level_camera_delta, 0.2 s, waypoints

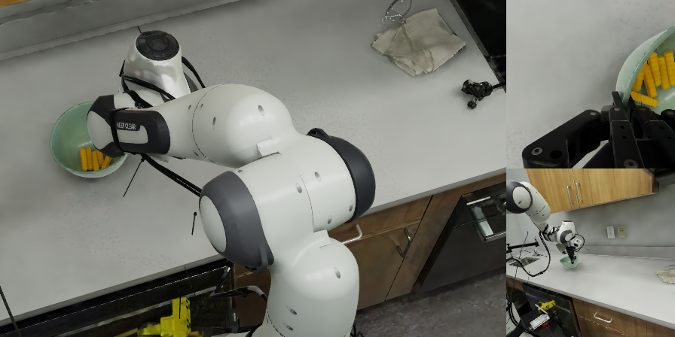R -243 1284 762, -27 96 3, -95 -27 18, 6. Camera 1564, 0 87 48, 100 0 0

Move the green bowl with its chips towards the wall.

R492513509502499501494
